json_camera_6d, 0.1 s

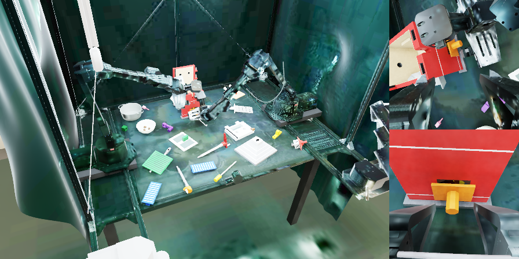R 13 -90 1559, -34 -9 94, 92 -27 30, 46. L -45 -150 1389, 35 22 91, 9 96 -27, 55. Camera 936, 0 -78 -62
{"right": {"position": [0.013, -0.090, 1.559], "rotation": [-0.220, -0.959, -0.176, 0.915, -0.266, 0.303], "gripper": 0.046}, "left": {"position": [-0.045, -0.150, 1.389], "rotation": [0.934, -0.171, -0.312, 0.087, 0.960, -0.267], "gripper": 0.055}}

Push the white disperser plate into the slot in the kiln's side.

{"right": {"position": [0.033, -0.109, 1.525], "rotation": [-0.309, -0.942, -0.132, 0.883, -0.335, 0.328], "gripper": 0.047}, "left": {"position": [-0.045, -0.150, 1.389], "rotation": [0.934, -0.172, -0.312, 0.087, 0.960, -0.268], "gripper": 0.055}}
